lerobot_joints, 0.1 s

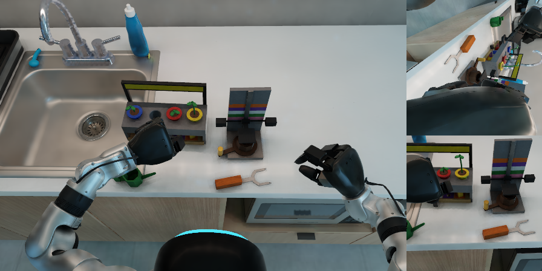R joints -32 -80 63 22 -17 -50 -71, 291 -193 122, 26 80 -54, 26 48 84, 24, tips -43 69 120, -38 99 115, -61 44 48. L joints -34 62 -29 -6 68 -29 13, 348 130 108, 50 5 -87, 10 -99 0, 14, tips 37 78 120, 38 98 115, 60 45 47. Camera 2 -2 722, 51 4 -86, 5 -100 -2
{"right_j1.pos": -32.4, "right_j2.pos": -80.4, "right_j3.pos": 63.1, "right_j4.pos": 22.0, "right_j5.pos": -16.6, "right_j6.pos": -50.4, "right_j7.pos": -70.8, "right_grip.pos": 25, "right_thumb_x.pos": -42.6, "right_thumb_y.pos": 69.2, "right_thumb_z.pos": 120.3, "right_index_x.pos": -37.8, "right_index_y.pos": 99.1, "right_index_z.pos": 115.4, "right_middle_x.pos": -60.7, "right_middle_y.pos": 44.1, "right_middle_z.pos": 48.5, "left_j1.pos": -33.5, "left_j2.pos": 61.6, "left_j3.pos": -29.2, "left_j4.pos": -6.2, "left_j5.pos": 67.8, "left_j6.pos": -29.5, "left_j7.pos": 12.7, "left_grip.pos": 15, "left_thumb_x.pos": 37.1, "left_thumb_y.pos": 78.0, "left_thumb_z.pos": 120.2, "left_index_x.pos": 38.1, "left_index_y.pos": 97.9, "left_index_z.pos": 115.4, "left_middle_x.pos": 60.3, "left_middle_y.pos": 44.6, "left_middle_z.pos": 47.5}

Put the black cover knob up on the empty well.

{"right_j1.pos": -32.4, "right_j2.pos": -80.4, "right_j3.pos": 63.1, "right_j4.pos": 22.0, "right_j5.pos": -16.6, "right_j6.pos": -50.4, "right_j7.pos": -70.8, "right_grip.pos": 29, "right_thumb_x.pos": -42.6, "right_thumb_y.pos": 69.8, "right_thumb_z.pos": 120.2, "right_index_x.pos": -37.6, "right_index_y.pos": 98.6, "right_index_z.pos": 115.3, "right_middle_x.pos": -60.7, "right_middle_y.pos": 44.1, "right_middle_z.pos": 48.4, "left_j1.pos": -36.5, "left_j2.pos": 60.2, "left_j3.pos": -27.0, "left_j4.pos": -4.0, "left_j5.pos": 64.5, "left_j6.pos": -23.8, "left_j7.pos": 1.9, "left_grip.pos": 0, "left_thumb_x.pos": 37.2, "left_thumb_y.pos": 77.9, "left_thumb_z.pos": 120.2, "left_index_x.pos": 38.2, "left_index_y.pos": 98.2, "left_index_z.pos": 115.5, "left_middle_x.pos": 60.3, "left_middle_y.pos": 44.6, "left_middle_z.pos": 47.5}
